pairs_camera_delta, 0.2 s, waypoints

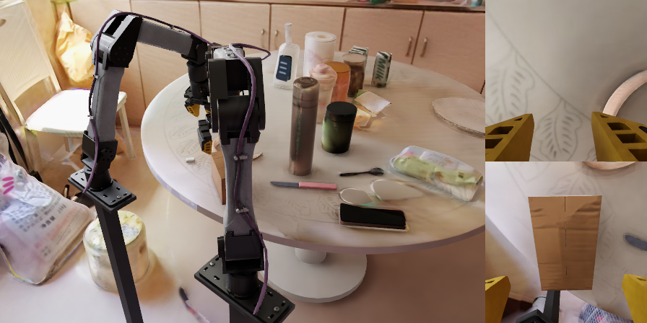R -35 -39 1084, 0 79 61, 96 -17 22, 93. L -122 -150 1355, 7 72 69, 91 23 -33, 44. Camera 730, 0 -82 -57

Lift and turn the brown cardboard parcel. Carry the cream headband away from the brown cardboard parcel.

R: position x=+0 y=+8 z=+2 rotation rx=-0.7 ry=+0.0 rz=+0.0 | L: position x=+17 y=+22 z=-26 rotation rx=-0.5 ry=+2.4 rz=+1.8 grip=-1
